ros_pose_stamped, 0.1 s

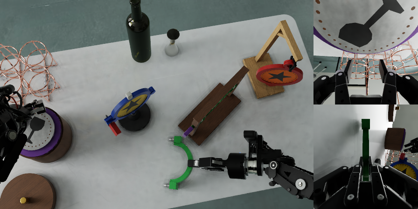R 295 -91 39, 22 88 -41, 10 40 91, 13. L 516 373 143, 54 8 -84, -16 99 0, 54. Camera 202 34 1011, 29 -4 -96, -14 -99 0
right_pose: {position: {x: 0.2951, y: -0.0912, z: 0.0388}, orientation: {x: 0.102, y: 0.834, z: 0.539, w: 0.066}}
right_gripper: {position: 0.0133}
left_pose: {position: {x: 0.5157, y: 0.3732, z: 0.1426}, orientation: {x: -0.076, y: 0.956, z: 0.021, w: 0.282}}
left_gripper: {position: 0.0536}

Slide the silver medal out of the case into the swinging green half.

right_pose: {position: {x: 0.2954, y: -0.0914, z: 0.0388}, orientation: {x: 0.103, y: 0.833, z: 0.539, w: 0.066}}
right_gripper: {position: 0.0000}
left_pose: {position: {x: 0.5157, y: 0.3731, z: 0.1426}, orientation: {x: -0.076, y: 0.956, z: 0.021, w: 0.282}}
left_gripper: {position: 0.0526}
